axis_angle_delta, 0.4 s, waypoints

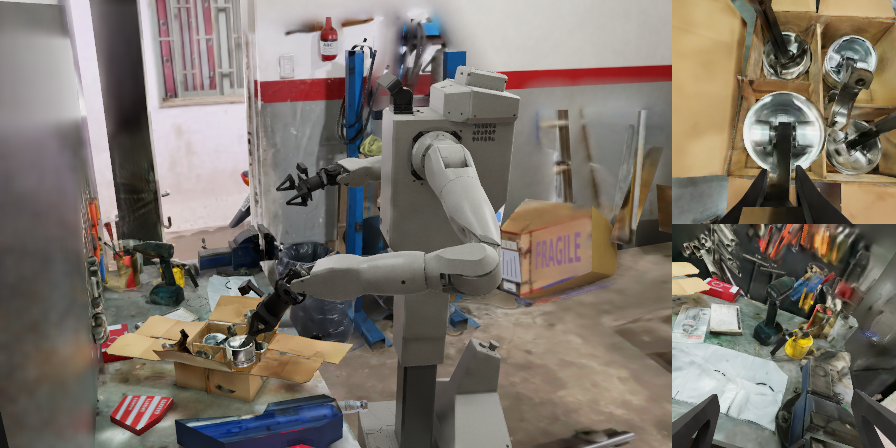R 466 -265 337, 92 30 -27, 37 -88 30, 89. L 571 439 185, 60 -21 -77, -32 -95 1, 18. Base. Head 0 42. Camera 504 1837 989, -10 -93 -34, -99 11 0

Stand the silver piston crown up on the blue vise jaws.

right position: 0.5 2.0 -0.2; rotation: -0.48 -0.60 0.64 10.7; gripper: 9.0
left position: 0.0 -0.7 5.2; rotation: -0.99 0.11 0.12 3.1; gripper: 0.1
base: 0.0 0.0 0.0
